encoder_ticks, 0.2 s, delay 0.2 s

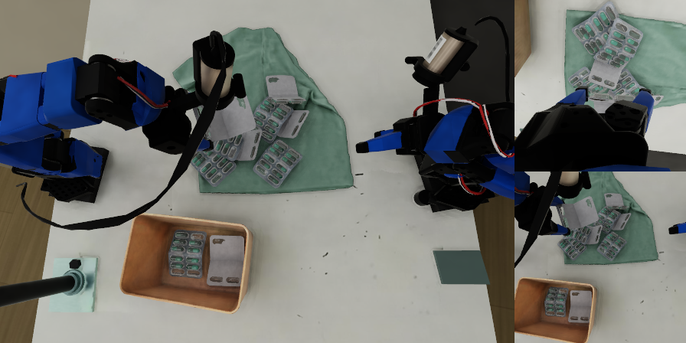R joints 37 -100 80 76 45, 51 -184 72, 23 52 -82, 35 -83 -43, 114. L joints -13 -2 -8 79 99, 35 65 132, 4 -36 -93, 98 21 -4, 56. Camera -108 -38 498, 23 7 -97, 3 -100 -7
2472,912,2956,2911,2561,114,1895,2026,1956,2942,3170,56

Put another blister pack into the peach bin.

2472,912,2956,2911,2561,114,2078,1956,1945,3014,2831,49
